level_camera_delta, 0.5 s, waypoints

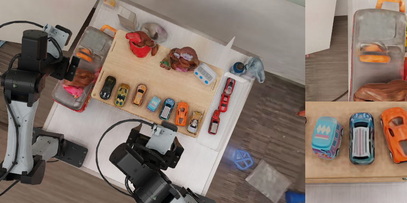R 10 1240 -16, 16 78 61, 93 9 -36, 97. L -256 1254 206, 19 89 42, 92 -1 -39, 97. Camera 1567, 0 100 6, 100 0 0

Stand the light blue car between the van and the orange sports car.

R501496500501501500501 L500500500500500500501
